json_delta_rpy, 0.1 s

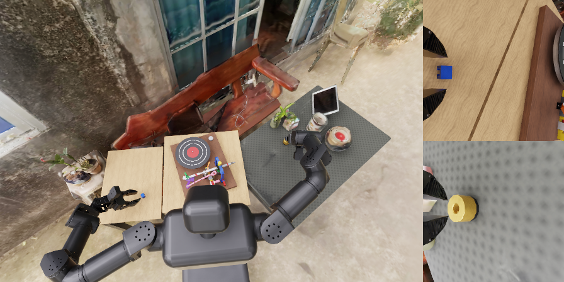R 559 -568 69, 51 -7 -86, 12 99 0, 20. L 265 410 66, 33 -63 -70, -89 -46 0, 42. Camera -93 -20 1300, 49 -3 -87, -9 -100 -2

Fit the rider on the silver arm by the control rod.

{"right": {"grip": 0.22}, "left": {"position": {"x": 1.7, "y": -2.6, "z": -5.2}}}
